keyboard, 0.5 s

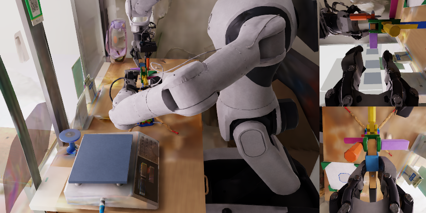R -78 552 1082, 4 95 -31, -98 -3 -21, 24. L -109 545 978, 4 1 100, -2 100 -1, 38. Camera 825, 0 58 82, 100 0 0

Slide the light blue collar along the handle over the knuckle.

R> d1 r16 x16
